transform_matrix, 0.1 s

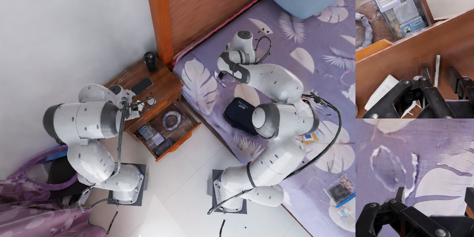R 663 -253 159, 0 1 -100, -77 64 0, 89. L 398 355 13, -2 0 -100, -34 94 1, 35. Camera 10 18 1163, 31 1 -95, 7 -100 1
right matrix: -0.644 -0.765 0.002 0.663 -0.765 0.644 0.008 -0.253 -0.007 0.003 -1.000 0.159; gripper: 0.089
left matrix: -0.941 -0.337 -0.017 0.398 -0.337 0.942 0.002 0.355 0.015 0.008 -1.000 0.013; gripper: 0.035

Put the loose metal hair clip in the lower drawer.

right matrix: -0.644 -0.765 0.003 0.663 -0.765 0.644 0.007 -0.253 -0.008 0.002 -1.000 0.159; gripper: 0.088
left matrix: -0.944 -0.330 0.000 0.401 -0.330 0.944 0.003 0.356 -0.001 0.003 -1.000 0.004
